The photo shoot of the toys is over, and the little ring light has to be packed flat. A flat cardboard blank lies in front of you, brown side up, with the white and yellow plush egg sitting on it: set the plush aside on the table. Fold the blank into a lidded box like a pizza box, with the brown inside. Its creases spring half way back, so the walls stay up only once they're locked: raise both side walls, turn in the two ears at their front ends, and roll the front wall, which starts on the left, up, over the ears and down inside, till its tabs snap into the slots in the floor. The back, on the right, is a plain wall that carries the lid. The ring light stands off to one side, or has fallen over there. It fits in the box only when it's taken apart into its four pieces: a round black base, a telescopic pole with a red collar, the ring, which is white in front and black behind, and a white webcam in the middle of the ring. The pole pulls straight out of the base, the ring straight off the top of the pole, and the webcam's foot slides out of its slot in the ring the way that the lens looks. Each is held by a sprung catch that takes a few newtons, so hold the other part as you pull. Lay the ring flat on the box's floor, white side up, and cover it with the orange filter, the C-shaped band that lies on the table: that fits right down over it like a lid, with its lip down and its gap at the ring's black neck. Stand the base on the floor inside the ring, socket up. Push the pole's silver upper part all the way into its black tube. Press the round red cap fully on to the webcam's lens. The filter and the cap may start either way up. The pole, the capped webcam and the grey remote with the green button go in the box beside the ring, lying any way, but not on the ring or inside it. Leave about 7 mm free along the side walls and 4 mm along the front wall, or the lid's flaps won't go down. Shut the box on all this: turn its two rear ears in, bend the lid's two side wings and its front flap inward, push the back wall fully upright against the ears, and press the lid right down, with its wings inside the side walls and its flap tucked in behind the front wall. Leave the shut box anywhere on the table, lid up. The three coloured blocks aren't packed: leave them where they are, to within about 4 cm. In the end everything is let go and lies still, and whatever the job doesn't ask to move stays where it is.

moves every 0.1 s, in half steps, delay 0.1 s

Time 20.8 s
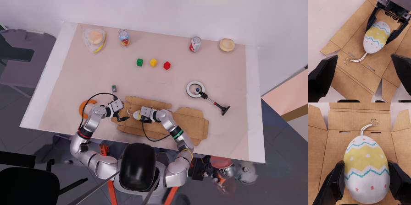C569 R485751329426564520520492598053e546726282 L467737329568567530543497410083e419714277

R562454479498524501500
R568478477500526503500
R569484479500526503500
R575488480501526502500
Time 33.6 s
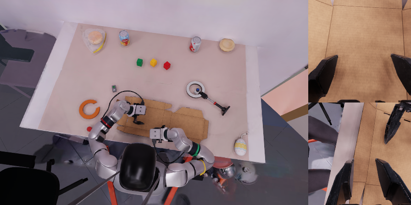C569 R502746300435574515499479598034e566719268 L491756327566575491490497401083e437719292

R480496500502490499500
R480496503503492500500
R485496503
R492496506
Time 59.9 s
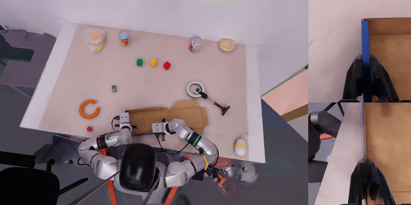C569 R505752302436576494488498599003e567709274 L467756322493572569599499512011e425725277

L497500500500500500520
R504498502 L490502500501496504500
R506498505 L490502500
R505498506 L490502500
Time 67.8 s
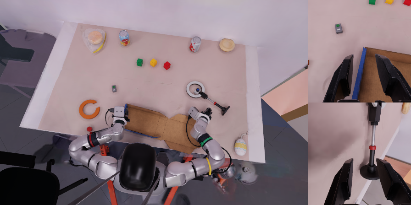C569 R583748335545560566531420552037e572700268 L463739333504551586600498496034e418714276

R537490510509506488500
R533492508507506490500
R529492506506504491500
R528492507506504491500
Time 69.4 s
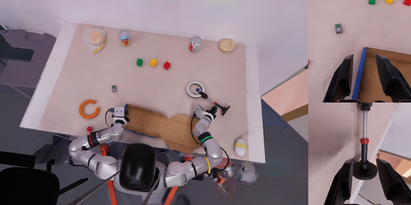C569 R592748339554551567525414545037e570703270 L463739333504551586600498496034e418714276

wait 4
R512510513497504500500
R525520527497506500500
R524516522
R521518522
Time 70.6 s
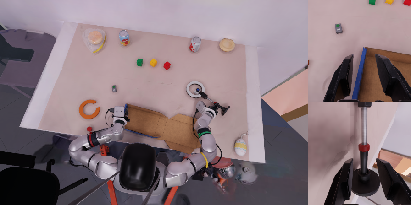C569 R598752345557551564526415545037e566707276 L463739333504551586600498496034e418714276

R510508513
R510510513
R511510512
R507510512499500498500
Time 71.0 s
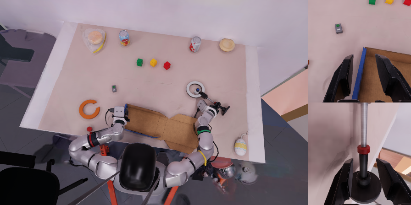C569 R600753347559552562526415546037e564709279 L463739333504551586600498496034e418714276

R510508513
R510504510
R505502506
R501498504
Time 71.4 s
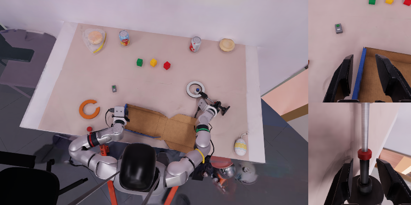C569 R602755349559552562527415545037e560711281 L463739333504551586600498496034e418714276

R497500502
R497500502
R495500504
R495500504
R495500504
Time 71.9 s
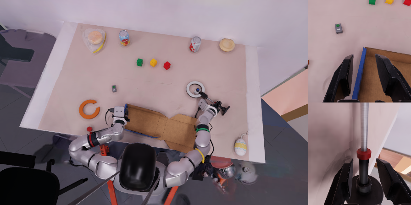C569 R602755349559551562526415546037e560711282 L463739333504551586600498496034e418714276

R497502502
hold
hold
hold
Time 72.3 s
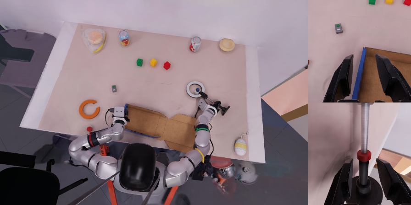C569 R602755349559551562525415546037e560711282 L463739333504551586600498496034e418714276

hold
R500500500500502500463
R503500500500502500463
R503502500500502500478
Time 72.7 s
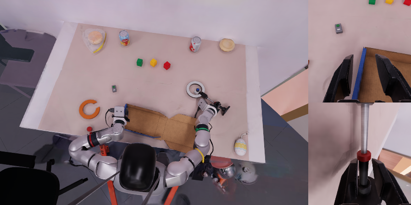C569 R602755349559552562526415546018e560711282 L463739333504551586600498496034e418714276

R504498499499500498488
R503498498499500498488
R503498498499500498488
R504498499
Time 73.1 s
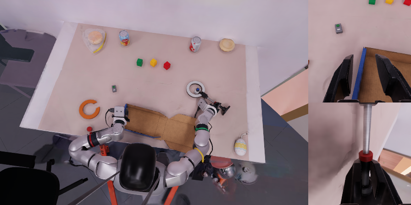C569 R602755349559552562526415546013e559711283 L463739333504551586600498496034e418714276

R504498499
hold
hold
hold
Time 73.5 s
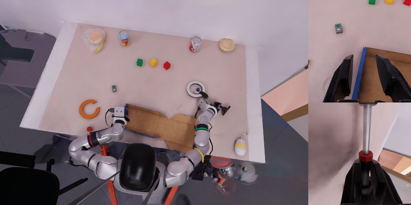C569 R602755349559552562526415546013e560711282 L463739333504551586600498496034e419714277

R496482495 L486510525494494499500
R493466490 L472520550490490500500
R484462495 L464526562487486500500
R481444494 L460528564486484498505
R477430492 L459530565484484499505
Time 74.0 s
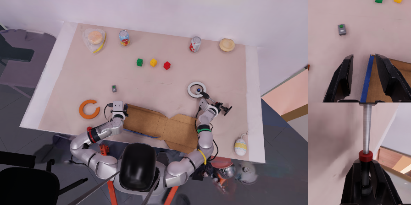C569 R602750347560552561525416548013e563707279 L460741341500555583600498502035e420713279

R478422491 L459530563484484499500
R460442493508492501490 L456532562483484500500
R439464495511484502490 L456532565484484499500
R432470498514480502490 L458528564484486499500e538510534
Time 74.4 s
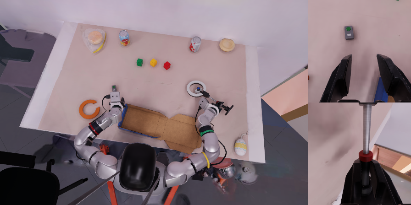C569 R598740344560551562524415548013e568700275 L454745352493562578599497511039e424713285

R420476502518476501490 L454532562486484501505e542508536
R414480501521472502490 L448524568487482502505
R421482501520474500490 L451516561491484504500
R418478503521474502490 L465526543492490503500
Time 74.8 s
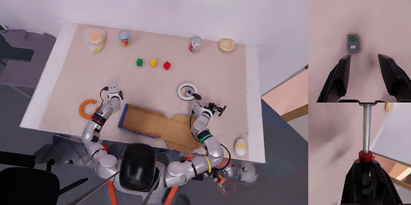C569 R586739342551548572518413545013e570699271 L449750364489569572598496519043e432714292

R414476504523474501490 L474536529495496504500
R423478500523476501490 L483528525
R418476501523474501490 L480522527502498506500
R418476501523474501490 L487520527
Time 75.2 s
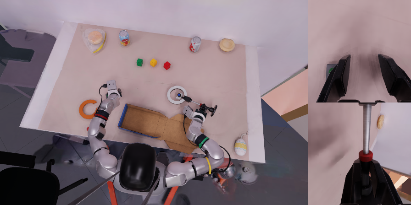C569 R573739341540541582511409540013e571700269 L445757369487572569598497522043e438713296

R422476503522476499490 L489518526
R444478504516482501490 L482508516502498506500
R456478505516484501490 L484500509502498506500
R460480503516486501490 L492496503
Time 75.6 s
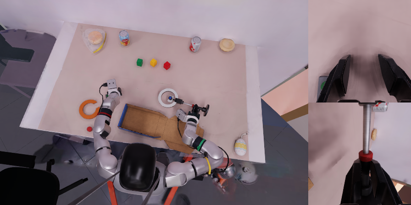C569 R563738340530535589507407535013e571702269 L444760372486571569597496523043e444712299

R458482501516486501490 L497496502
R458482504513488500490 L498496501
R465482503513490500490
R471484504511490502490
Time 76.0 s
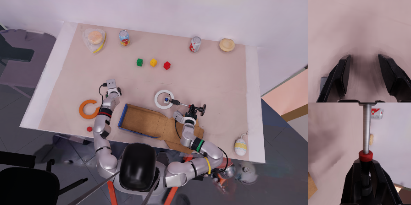C569 R558737339526532591505405532013e571703269 L444760372486571569597497523043e444712299

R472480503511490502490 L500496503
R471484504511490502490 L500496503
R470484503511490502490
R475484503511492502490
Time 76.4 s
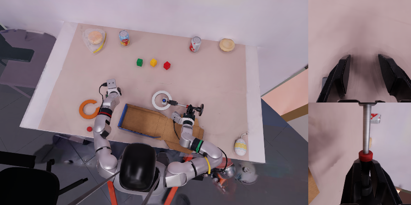C569 R555737339522530593503405530013e571704269 L444760372485571569597499522043e444712299

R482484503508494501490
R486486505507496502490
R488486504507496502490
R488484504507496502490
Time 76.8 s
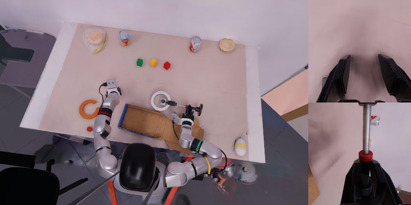C569 R554737338521529593502404529013e570705269 L444760372485571569597499522043e444712299

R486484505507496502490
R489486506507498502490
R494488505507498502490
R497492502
